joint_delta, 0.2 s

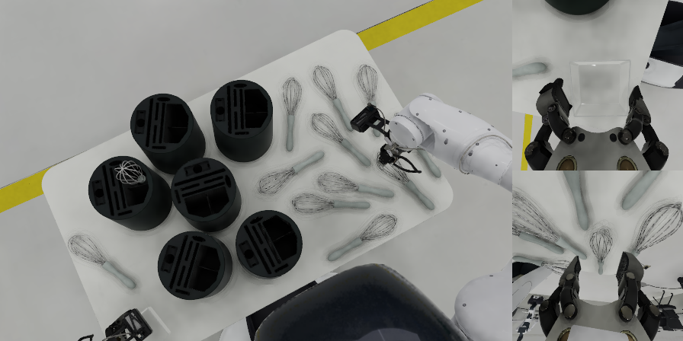R joints -39 -22 20 -91 -17 7 71, 337 -404 88, -6 -2 -100, 32 -95 0, 68. L joints 60 -9 -7 -93 70 -23 14, 200 354 34, 14 -53 -84, -97 -26 0, 106. Camera 225 34 1227, 19 -9 -98, -42 -91 0

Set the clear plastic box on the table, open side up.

R499498498503499497499501 L500499499500500502500473
